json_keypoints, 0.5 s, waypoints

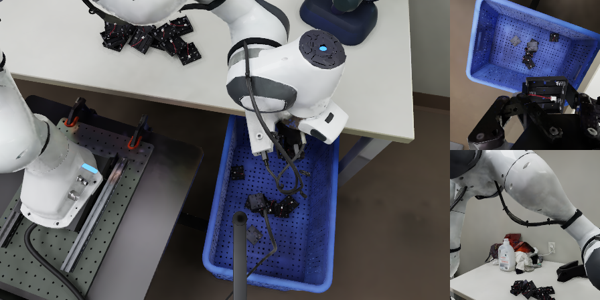R 186 -522 114, -1 -1 -100, 91 42 -1, 59. Camera -152 -481 831, 37 12 -92, 30 -95 0
{"arm": {"points": [187.1, -521.0, 234.1, 150.3, -538.1, 114.5, 221.9, -505.1, 113.8]}}

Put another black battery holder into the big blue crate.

{"arm": {"points": [188.3, -523.7, 232.2, 170.7, -531.9, 112.2, 205.8, -515.8, 112.2]}}
